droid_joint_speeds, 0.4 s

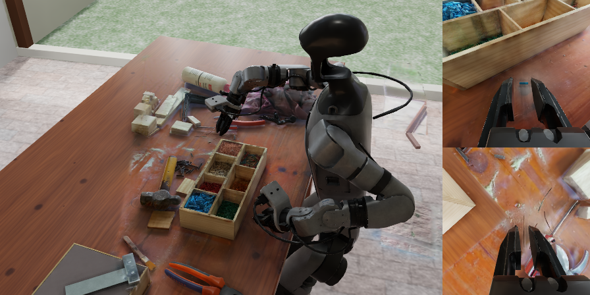R joints -57 -49 37 13 26 58 46, 353 -154 28, 29 37 -89, 77 -63 -1, 14. L joints 51 10 20 -49 -3 15 -47, 127 157 23, 73 -42 -54, -50 -87 2, 25. Camera -68 951 837, 28 -75 -59, -94 -35 0

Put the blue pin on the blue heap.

[0.00, 0.00, 0.00, 0.00, 0.00, 0.00, 0.00, 0.83, 0.00, -0.01, 0.00, -0.01, 0.01, 0.01, 0.00, 0.70]
